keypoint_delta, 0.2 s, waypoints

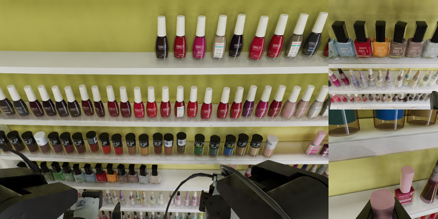R 155 559 360, 23 20 95, 97 -1 -24, 17. L -179 573 295, 2 38 93, 100 0 -2, 97. Camera 503, -1 63 78, 100 1 0

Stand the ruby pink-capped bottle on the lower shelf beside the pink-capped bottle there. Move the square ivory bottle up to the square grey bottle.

R500499503507500499494500502 L500500500504500500495500500
